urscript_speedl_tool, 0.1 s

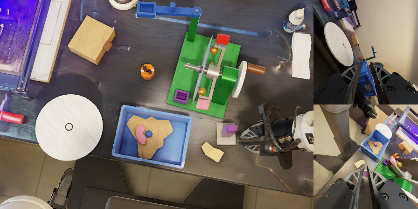R 199 892 125, -57 82 1, -39 -28 88, 13. L -225 992 58, 34 -5 94, 27 -95 -15, 26. Camera 1068, 0 97 23, 100 0 0

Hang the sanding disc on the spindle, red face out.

speedl(in_tool([0.000, 0.000, 0.000, 0.00, 0.00, 0.00]), a=5) # right
rq_move(213) # right
speedl(in_tool([0.046, -0.129, -0.015, 0.12, 0.27, -0.54]), a=5) # left
rq_move(174) # left
